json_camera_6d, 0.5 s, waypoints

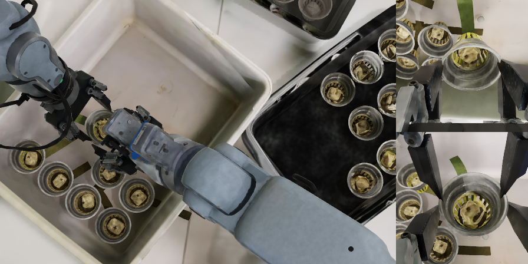R -150 -4 1063, -60 -24 76, 53 -83 16, 65. L -162 -14 1053, 26 34 90, 53 -83 16, 55. Camera 1189, 0 -18 -98
{"right": {"position": [-0.150, -0.004, 1.063], "rotation": [-0.600, -0.499, -0.625, 0.529, -0.834, 0.158], "gripper": 0.065}, "left": {"position": [-0.162, -0.014, 1.053], "rotation": [-0.805, -0.438, 0.400, 0.531, -0.833, 0.157], "gripper": 0.055}}

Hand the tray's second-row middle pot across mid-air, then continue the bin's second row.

{"right": {"position": [-0.117, 0.007, 1.030], "rotation": [-0.600, -0.501, -0.624, 0.531, -0.833, 0.159], "gripper": 0.072}, "left": {"position": [-0.163, -0.014, 1.052], "rotation": [-0.805, -0.439, 0.399, 0.531, -0.833, 0.156], "gripper": 0.046}}
